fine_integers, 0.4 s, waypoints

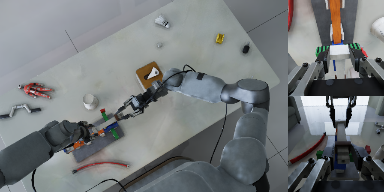R 380 3 162, -3 96 -28, 100 4 1, 31. L 375 120 152, 2 -36 -93, 100 4 0, 34. Camera 143 0 1365, 21 -12 -97, -48 -88 0
37985,346,16183,-13800,-14372,-10438,3113,37524,12019,15161,19753,20619,-3646,3389

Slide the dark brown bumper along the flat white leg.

37855,3310,16191,-13935,-14497,-10312,0,37561,12047,15153,19741,20639,-3654,0
